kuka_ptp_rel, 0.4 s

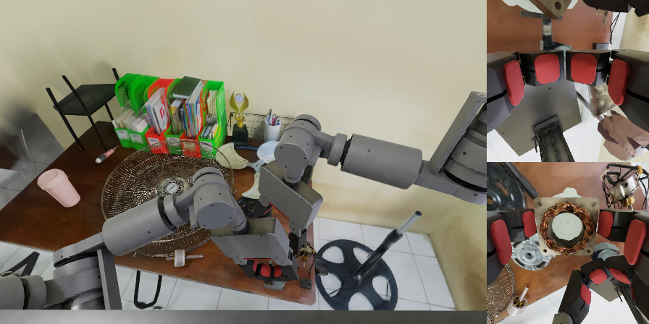R joints -10 98 5 -56 -101 -87 -67, 529 -109 66, 0 4 -100, -75 -66 -3, 84. L joints -122 -113 155 -74 -32 86 -62, 401 -106 37, -9 -40 -91, -23 -88 41, 0. Torso joints 592. Base. Camera 133 -3 799, 72 1 -70, 0 -100 0

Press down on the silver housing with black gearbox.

R: PTP_REL {A1 -1.03, A2 0.06, A3 0.83, A4 0.24, A5 -1.39, A6 -0.07, A7 -0.37}
R: GRIP(66.0)
